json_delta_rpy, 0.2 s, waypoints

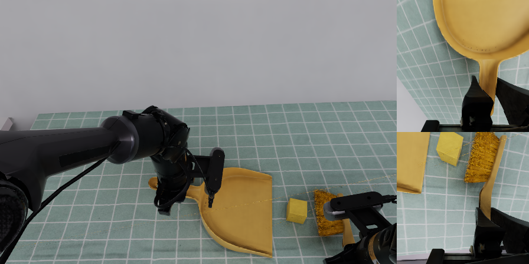R 185 -212 43, 20 -13 -97, 7 -99 14, 23. L 337 104 46, 16 -2 -99, -96 21 -16, 32. Camera 21 49 567, 68 2 -73, -1 -100 -3

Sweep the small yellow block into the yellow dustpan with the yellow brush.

{"right": {"position": {"x": 1.4, "y": 12.3, "z": -0.3}, "rotation": {"roll": -0.4, "pitch": 0.4, "yaw": -0.1}, "grip": 0.00}, "left": {"rotation": {"roll": 0.0, "pitch": 0.0, "yaw": 0.1}, "grip": 0.00}}
